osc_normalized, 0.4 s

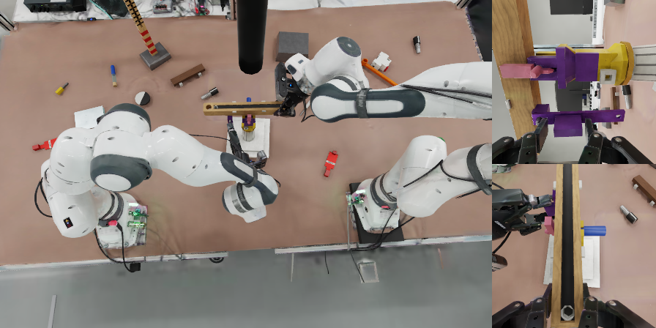R 294 -127 278, 2 41 -91, 100 -2 1, 34. L 253 49 211, 98 22 1, 1 0 -100, 47. Camera -177 11 1164, 29 -1 -96, -6 -100 0

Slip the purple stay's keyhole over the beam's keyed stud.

[0.000, 0.000, 0.000, 0.000, 0.000, 0.000, 0.99, 0.001, 0.001, -0.001, 0.000, 0.000, 0.000, -0.13]
